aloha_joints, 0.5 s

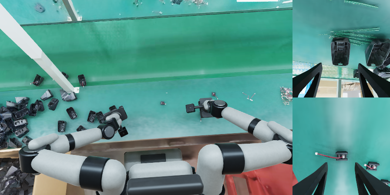R joints -47 76 -75 -120 -7 34 -50, 328 -279 45, 0 -1 -100, 100 1 0, 45. L joints -63 66 -103 -124 -73 18 -56, 342 207 69, 48 21 -85, -40 92 0, 62. Camera 39 36 1120, 34 0 -94, -5 -100 -1
[-1.094, 1.159, -1.796, -2.172, -1.274, 0.319, -0.971, 0.69, -0.827, 1.335, -1.302, -2.093, -0.129, 0.589, -0.872, 0.50]

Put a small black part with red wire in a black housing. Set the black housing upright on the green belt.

[-1.003, 1.079, -1.767, -2.038, -1.283, 0.334, -0.910, 0.69, -0.775, 1.285, -1.295, -2.027, -0.159, 0.563, -0.844, 0.50]
